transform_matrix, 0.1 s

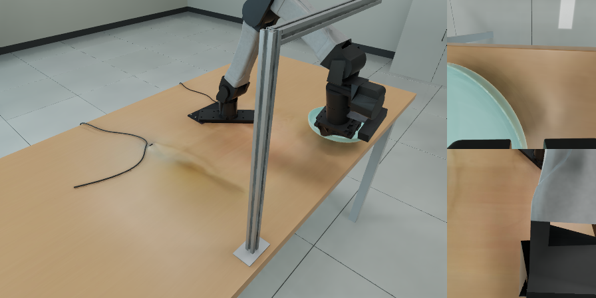R 272 -175 62, 26 27 -92, -62 -69 -38, 1. Camera 11 -913 542, -2 80 -59, 100 3 0
matrix: 0.742 -0.616 0.263 0.272 -0.670 -0.690 0.275 -0.175 0.012 -0.380 -0.925 0.062; gripper: 0.001

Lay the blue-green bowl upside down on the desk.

matrix: 0.810 -0.564 0.161 0.274 -0.585 -0.793 0.171 -0.167 0.031 -0.232 -0.972 0.082; gripper: 0.000
